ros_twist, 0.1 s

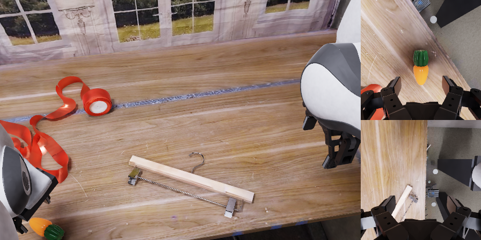R 320 -253 305, -3 0 -100, -100 0 3, 85. L 377 338 111, 0 0 -100, -80 60 0, 68. Camera -16 77 860, 62 -12 -78, -18 -98 0

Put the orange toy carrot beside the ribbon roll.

right_twist: {linear: {x: 0.000, y: 0.000, z: 0.000}, angular: {x: 0.00, y: 0.00, z: 0.00}}
right_gripper: {position: 0.085}
left_twist: {linear: {x: 0.008, y: 0.004, z: -0.106}, angular: {x: 0.00, y: -0.03, z: -0.07}}
left_gripper: {position: 0.068}
